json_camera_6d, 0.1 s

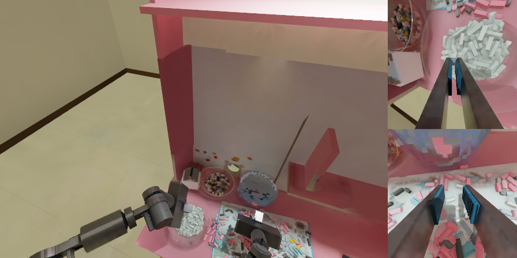R 252 380 764, 26 19 95, 92 25 -30, 27. L -31 334 763, 29 50 81, -21 86 -46, 5. Base. Camera 840, -1 -75 -66
{"right": {"position": [0.252, 0.380, 0.764], "rotation": [0.294, -0.949, 0.114, 0.919, 0.249, -0.305], "gripper": 0.027}, "left": {"position": [-0.031, 0.334, 0.763], "rotation": [0.934, 0.034, -0.355, -0.206, 0.864, -0.460], "gripper": 0.005}, "base": [0.000, 0.000, 0.000]}

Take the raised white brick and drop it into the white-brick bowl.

{"right": {"position": [0.245, 0.379, 0.764], "rotation": [0.289, -0.951, 0.113, 0.925, 0.246, -0.290], "gripper": 0.027}, "left": {"position": [-0.030, 0.333, 0.763], "rotation": [0.934, 0.033, -0.357, -0.206, 0.865, -0.458], "gripper": 0.000}, "base": [0.000, 0.000, 0.000]}
